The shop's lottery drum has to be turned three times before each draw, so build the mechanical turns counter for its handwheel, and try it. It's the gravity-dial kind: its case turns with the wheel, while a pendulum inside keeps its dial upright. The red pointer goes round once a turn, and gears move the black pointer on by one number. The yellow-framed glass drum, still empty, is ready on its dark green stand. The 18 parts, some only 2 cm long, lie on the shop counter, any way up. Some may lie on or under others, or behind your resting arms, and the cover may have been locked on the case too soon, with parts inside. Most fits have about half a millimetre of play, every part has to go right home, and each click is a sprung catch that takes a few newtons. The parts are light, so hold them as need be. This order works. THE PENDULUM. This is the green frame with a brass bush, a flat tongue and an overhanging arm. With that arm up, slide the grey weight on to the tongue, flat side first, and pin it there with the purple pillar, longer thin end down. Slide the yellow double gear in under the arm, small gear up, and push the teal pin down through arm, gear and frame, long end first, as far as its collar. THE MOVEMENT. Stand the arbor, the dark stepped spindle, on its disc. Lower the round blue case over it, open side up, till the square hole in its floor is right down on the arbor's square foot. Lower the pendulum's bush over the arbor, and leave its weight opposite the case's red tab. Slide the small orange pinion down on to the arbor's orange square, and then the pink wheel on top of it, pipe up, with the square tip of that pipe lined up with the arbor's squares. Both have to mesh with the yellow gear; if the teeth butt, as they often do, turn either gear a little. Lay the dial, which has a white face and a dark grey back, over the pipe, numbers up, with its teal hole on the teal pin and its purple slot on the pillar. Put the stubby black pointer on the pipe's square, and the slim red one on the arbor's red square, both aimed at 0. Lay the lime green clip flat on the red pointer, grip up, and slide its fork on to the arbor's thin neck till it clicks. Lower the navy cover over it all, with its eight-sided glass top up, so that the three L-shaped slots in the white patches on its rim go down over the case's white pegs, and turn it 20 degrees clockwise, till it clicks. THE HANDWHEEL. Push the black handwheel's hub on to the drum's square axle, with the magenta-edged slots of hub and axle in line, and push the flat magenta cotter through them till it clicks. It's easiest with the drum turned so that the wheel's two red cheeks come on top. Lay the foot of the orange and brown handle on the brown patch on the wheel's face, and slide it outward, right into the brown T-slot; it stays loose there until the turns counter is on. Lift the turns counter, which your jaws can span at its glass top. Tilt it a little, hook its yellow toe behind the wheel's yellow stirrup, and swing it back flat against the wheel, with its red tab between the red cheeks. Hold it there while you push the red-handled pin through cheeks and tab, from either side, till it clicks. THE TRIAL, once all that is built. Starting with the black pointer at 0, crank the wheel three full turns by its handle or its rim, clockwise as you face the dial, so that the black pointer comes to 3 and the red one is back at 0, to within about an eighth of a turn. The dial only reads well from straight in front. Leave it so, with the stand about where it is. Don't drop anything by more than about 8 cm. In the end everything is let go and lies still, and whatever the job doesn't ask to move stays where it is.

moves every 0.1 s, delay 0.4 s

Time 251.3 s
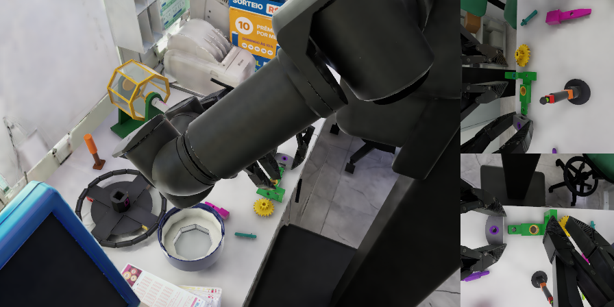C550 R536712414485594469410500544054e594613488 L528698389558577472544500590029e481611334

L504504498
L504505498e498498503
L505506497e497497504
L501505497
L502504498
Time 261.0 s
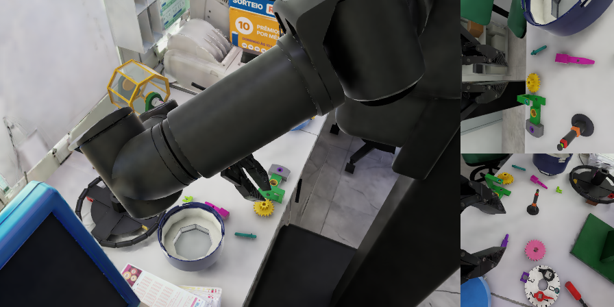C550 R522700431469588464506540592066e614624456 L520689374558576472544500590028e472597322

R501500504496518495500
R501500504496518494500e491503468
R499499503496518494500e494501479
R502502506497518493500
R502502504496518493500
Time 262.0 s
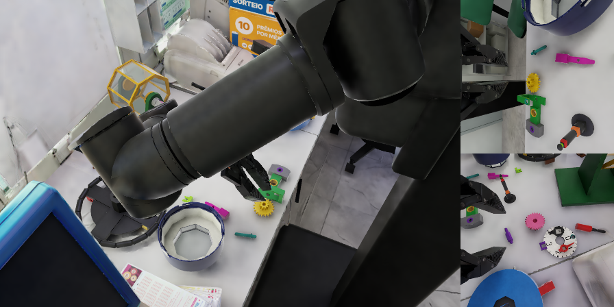C550 R522699437467591474564541564066e612626429 L520689374558576472544500590028e471597322

R500500499497516493461e507497500
R502500500498515492470
R501500499498515492487
R497499498498516492500e500500500
R499499498498516491500e499501503
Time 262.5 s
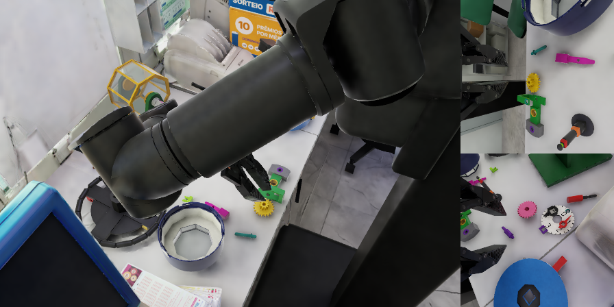C550 R523700439473594479588533535049e615625427 L520689374558576472544500590028e471597322

R498498498498514492500
R497498499499514492500
R495500499499515492500e491505504
R495501498499515492500e490505507
R497504499499509494500
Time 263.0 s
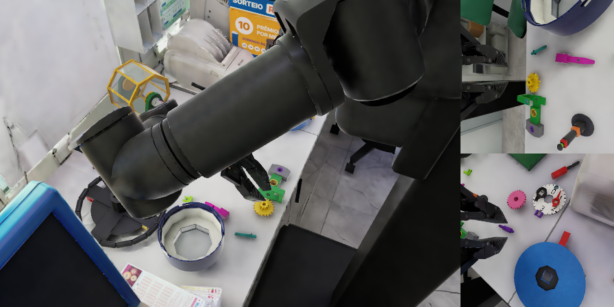C550 R524701440484597483598517506028e615625427 L520689374558576472544500590028e471597322

R496505497499504498500
R498506498500504499500
R498506498500504498500e500502517 Le497496502
R498507498499503498500e500503523 Le497496502
R498506500500501499500
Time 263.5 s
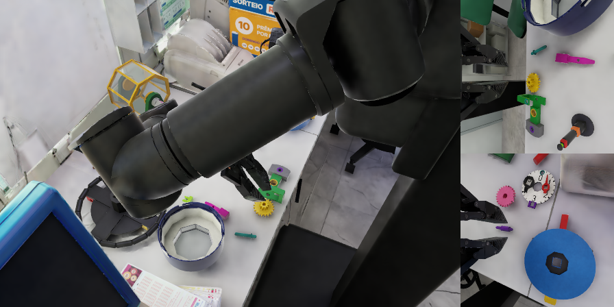C550 R524702440494598484599504483028e611627427 L520689374558576472544500590028e471597322

R498503499
R498500499e499501506
R497499500e499501506
R498499500
R498499500
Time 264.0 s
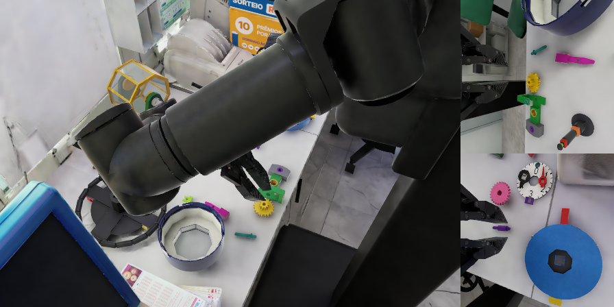C550 R524705439496599484598501478028e610627432 L520689374558576472544500590028e471596322

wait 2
R498503499500501500500
R498505499
R499507498500502499500e499501514
R499506498e500501520
R499506499
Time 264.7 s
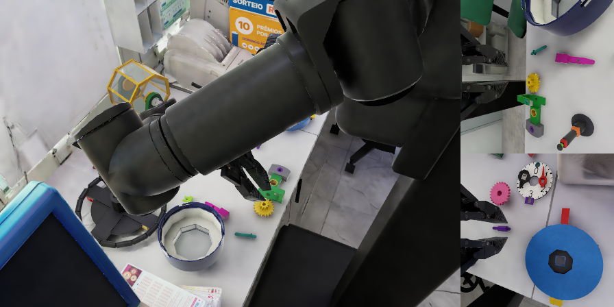C550 R523705439496599484597501477028e610627433 L520689374558576472544500590028e471596322

R499506499500501500500
R499507499
R500506498e499500519
R499506498500502499500e498500524
R500507501
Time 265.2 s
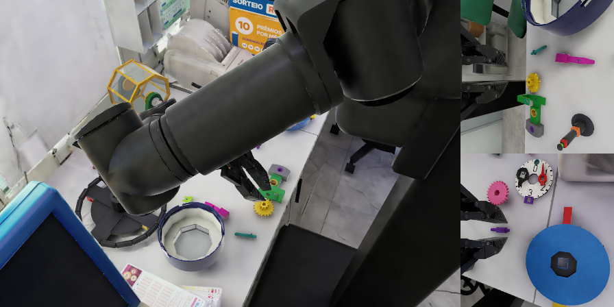C550 R523708439496599484597500476028e609628437 L520689374558576472544500590028e471596322

R498507498500501500500
R500506499
R500502498499501500479e498500514
R500500499499501500479e498499515
R500500503501499500485
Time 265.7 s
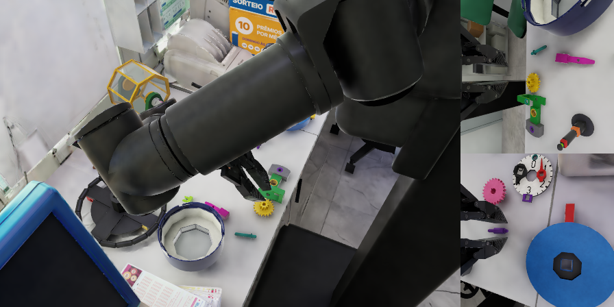C550 R522711438495599484596500473028e608628443 L520689374558576472544500590028e471596322

R499500500500500500495
R500500500500500500495
R501500500500500499495
hold
hold
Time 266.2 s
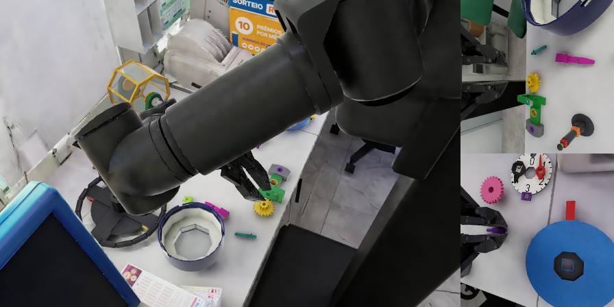C550 R522712438495598483596500472012e608628446 L520689374558576472544500590028e471596322

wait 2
R501484499500498502490
R501467498501496504490
R502473496501492507490
R503485493500488510490e520487524
R506493492500486510490e522484528
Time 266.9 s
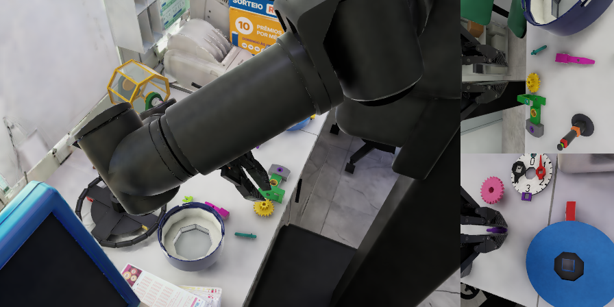C550 R522711438495598483596500472013e608628447 L520689374558576472544500590028e471596322

R507494492501485511490
R507496491501485511490
R508498491501485511490
R507498491502485512490
R508497491502485511490
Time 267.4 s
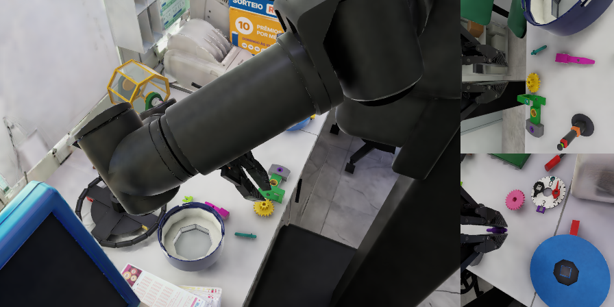C550 R522701435482597482598516490013e617622456 L520689374558576472544500590028e471596322

R508497491503485511490
R507498492504486512490
R508498490503486511490
R508498489504486511490
R506498491505487512490
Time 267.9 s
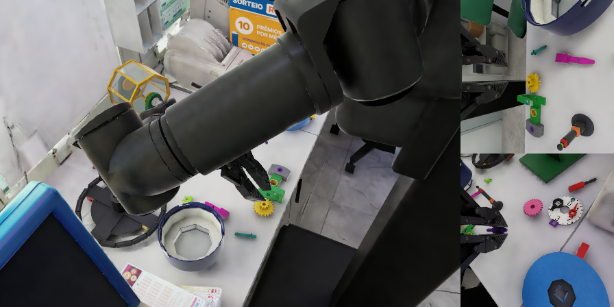C550 R523700431468592479592536514013e624614466 L520689374558576472544500590028e471596322

R508498489504487512490
R509499490505487512490
R509499490506487511490
R508499490506488511490
R507499490507489512490e508494497
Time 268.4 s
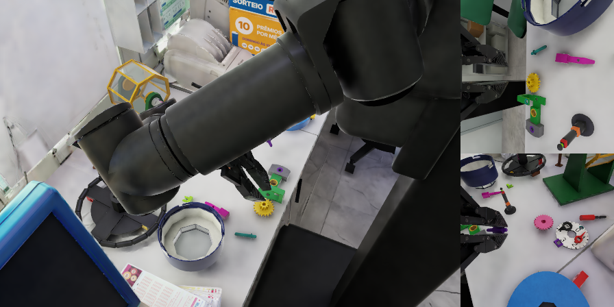C550 R525697427450583476572555541013e628606473 L520689374558576472544500590028e471596322

R508499490507489512490e509495494
R508499489507490512490
R507499491508491512490
R507499489507491512490
R506499490508491513490
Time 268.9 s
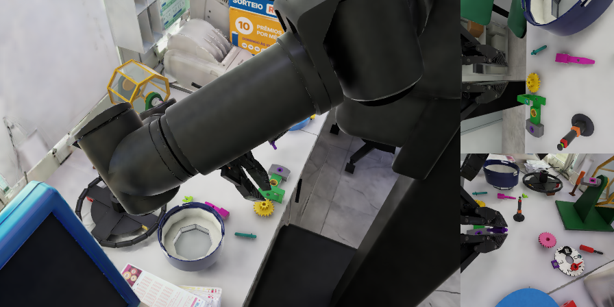C550 R526696423437573473545563563013e631602475 L520689374558576472544500590028e471596322

R506499491509492513490
R507499490509492512490
R507499490509492512490
R506499490509493513490
R506499490510494513490
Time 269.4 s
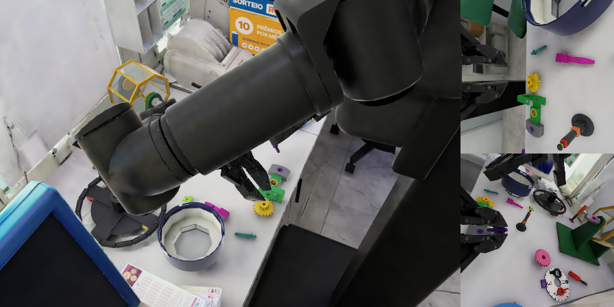C550 R528694420425559471516559579013e634601472 L520689374558576472544500590028e471596322

R505499491511495512490
R504499491510495513490
R504499492511495513490
R504500492512495513490
R503499493511496513490
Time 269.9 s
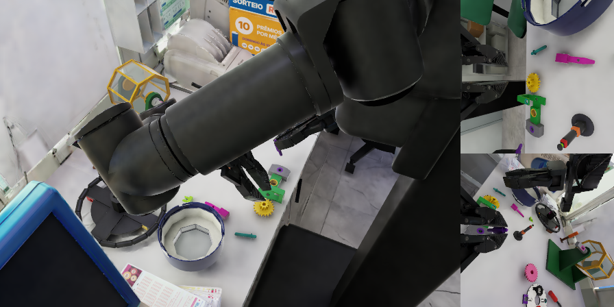C550 R531692415416545470491544590013e635604466 L520689374558576472544500590028e471596322

R502500494511497513490
R501502496511498512490e491515479
R500503497511498511490
R500508499508498509490
R499513500506499507490
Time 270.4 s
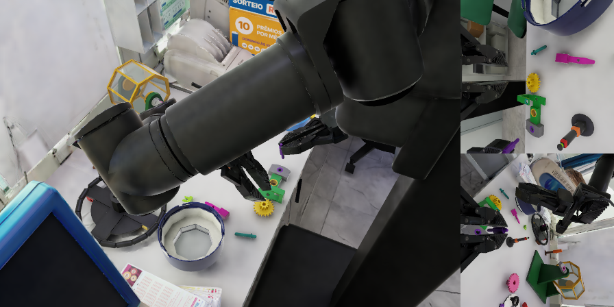C550 R533690410409529469473520594013e633610458 L520689374558576472544500590028e471596322

R498510501504500504490
R497508501
R498508501
R498509500
R498508499
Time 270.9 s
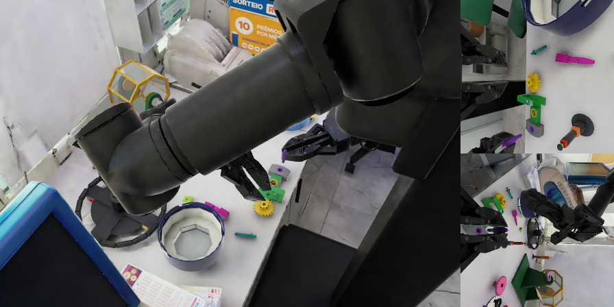C550 R535692408407518468467501595013e627617450 L520689374558576472544500590028e471596322

R498507499
R498506499
R498506499
R498503499
hold
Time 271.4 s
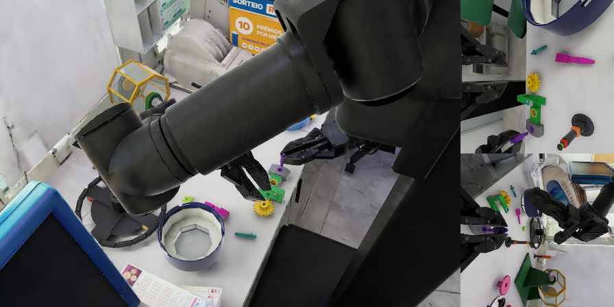C550 R534697409407517468468499595013e622621448 L520689374558576472544500590029e471596322

hold
hold
R498500498
R497501497
R498503497
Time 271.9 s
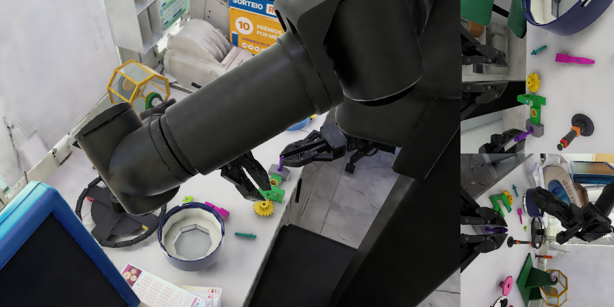C550 R534699409407517468468499595013e619623447 L520689374558576472544500590029e471596322

R499504498
R499506499
R499507500
R499505500
R499505500
R499506500
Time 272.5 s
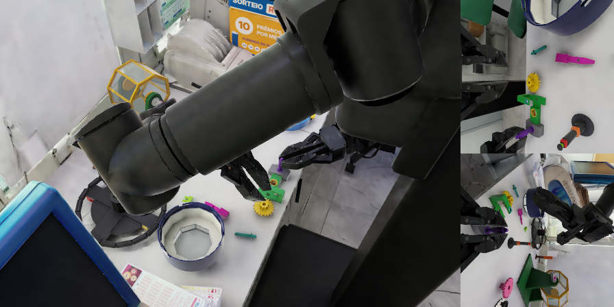C550 R533700408407517468468499595013e617624445 L520689374558576472544500590029e471596322

R499505500
R499505500
R499506500
R499506500
R499503500
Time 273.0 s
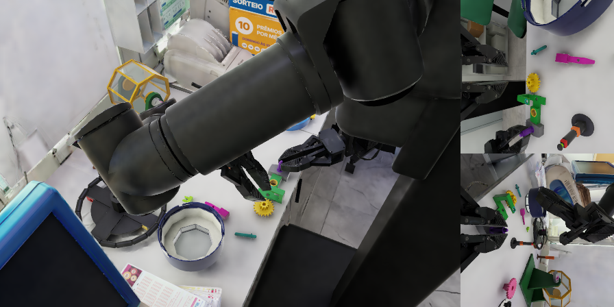C550 R533703408407517468468499595013e611627444 L520689374558576472544500590029e471596322

R499502500e499500505
R500502500e501499505
R501502500
R501502500
R501502500
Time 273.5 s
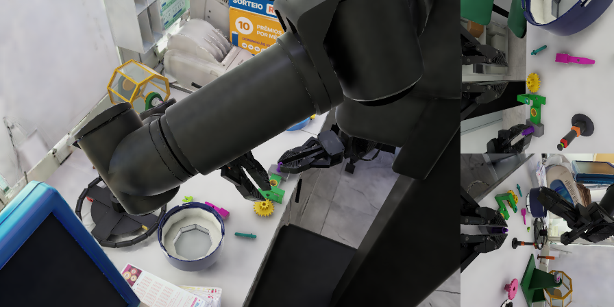C550 R533704407406516469468500595013e606629443 L520689374558576472544500590029e471596322

R501502500
R501502500
R501502500500500499514 L501502501503506503509
R501502500500500499513 L501504502506513505509
R501501500500500499511 L503503504508516505506
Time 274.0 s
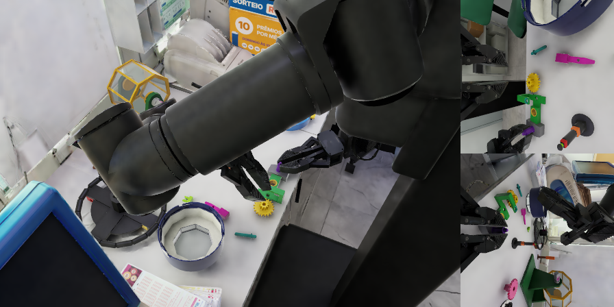C550 R533704407407516468468499595013e606629443 L520689374558576472544500590029e471596323

R500499500499500500505 L502504504508515505500
R509498502e500500505 L503503504508515505500
R514497505 L503503504507516506500
R523495509 L504503504507516506500
R529494512 L503504503508516505500
R527492520 L503504502507514505500e496495511
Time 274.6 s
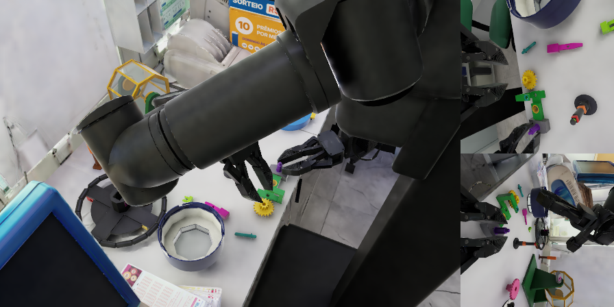C550 R534705408407517469468500595025e607629444 L520691375544585470563495577036e470596326

R521490528 L503503502506513505500e496494512
R515489523 L500502502505510504500
R513489520 L501502502504509503500
R512489520 L501503501504509503500
R512490518 L502502501503508502500
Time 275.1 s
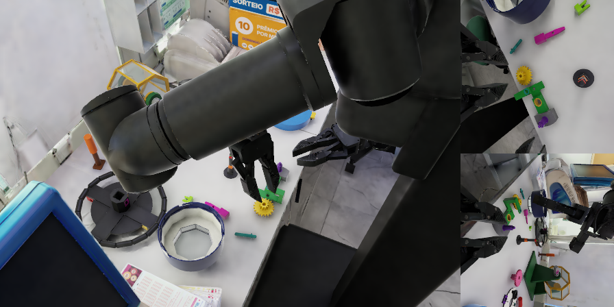C550 R544701415407517468468500595025e611626449 L521693377526592472582494557036e470596331

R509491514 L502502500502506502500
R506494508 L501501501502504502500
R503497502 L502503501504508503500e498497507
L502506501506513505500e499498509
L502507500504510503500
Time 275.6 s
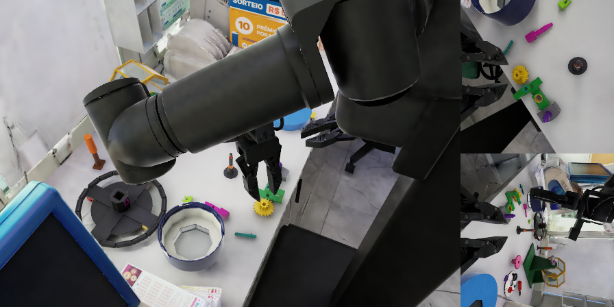C550 R550697426407517469468500595025e618621457 L521695378516596475590496543036e469595334

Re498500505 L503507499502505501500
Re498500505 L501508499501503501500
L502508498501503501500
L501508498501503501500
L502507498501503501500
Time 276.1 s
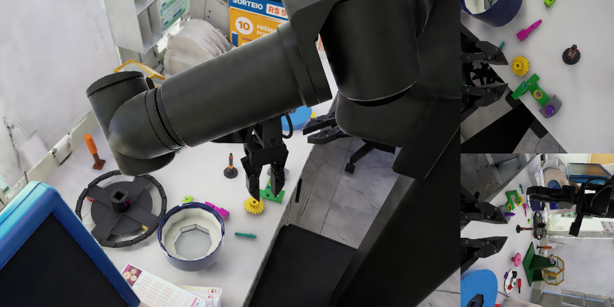C550 R551696427407517469468500595025e620620458 L521697379507598481596498529036e469595336

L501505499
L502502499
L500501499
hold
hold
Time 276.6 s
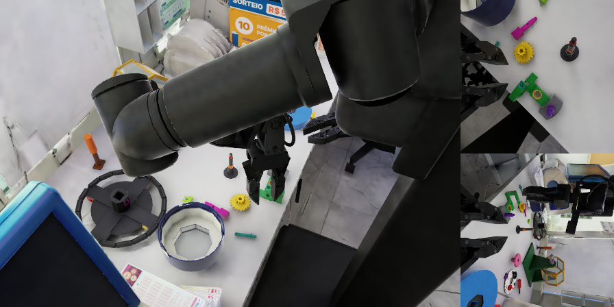C550 R551695427407517468468500595025e619620459 L522700379504598483597500524036e470597337

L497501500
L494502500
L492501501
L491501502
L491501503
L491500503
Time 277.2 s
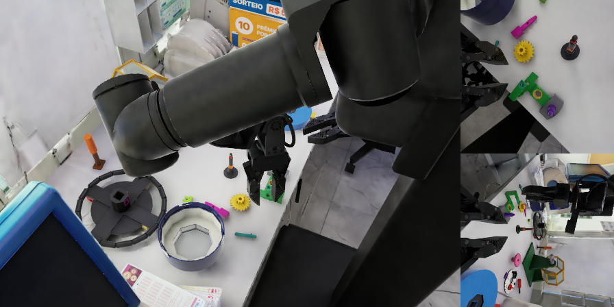C550 R551695427407517468468500595025e619620459 L521701379505598483597500523036e470597337

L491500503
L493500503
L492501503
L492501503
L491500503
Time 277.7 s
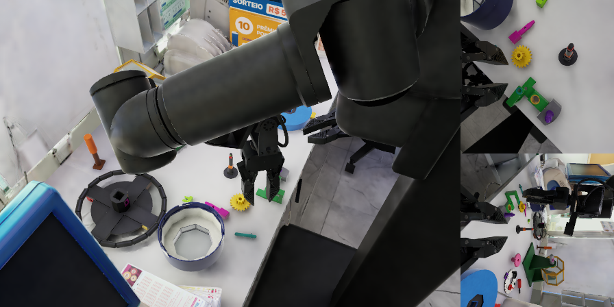C550 R551695427407517468468500595025e619620459 L518701379505598482597500523036e469596337

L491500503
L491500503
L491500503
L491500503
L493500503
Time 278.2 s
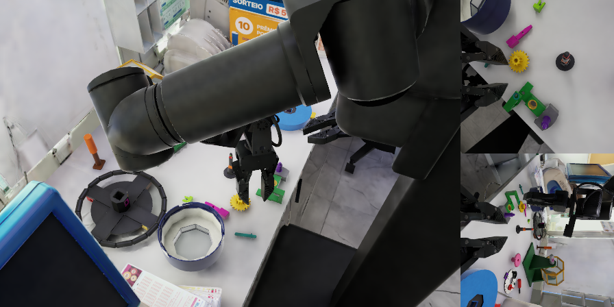C550 R551695427407517468468500595025e619620459 L515702380505598482597500523036e469595338

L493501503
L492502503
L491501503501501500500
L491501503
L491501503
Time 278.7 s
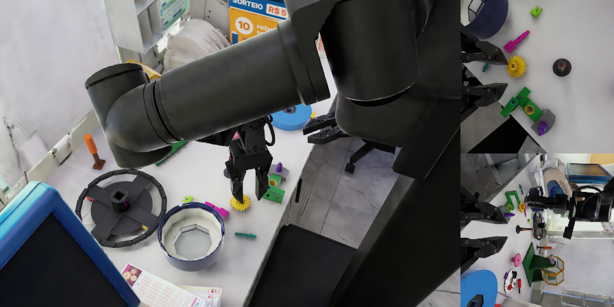C550 R551695427407517468468500595025e619620459 L512702381504598482597500524036e468593338

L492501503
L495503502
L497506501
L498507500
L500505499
